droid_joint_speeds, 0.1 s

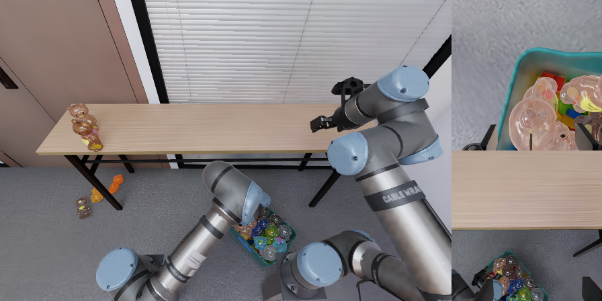R joints -72 -53 -111 -78 82 15, 371 -371 1072, 48 1 -88, 1 -100 0, 88. L joints -135 -160 -93 -27 104 -102, 355 -133 312, 5 30 -95, 83 -55 -13, 80. Camera -127 -4 1559, 64 -3 -77, -2 -100 2

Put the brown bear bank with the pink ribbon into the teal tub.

[0.00, 0.00, 0.00, 0.00, 0.00, 0.00, 0.00, 0.22, 0.62, -0.57, -0.01, 0.04, 0.22, 0.00]
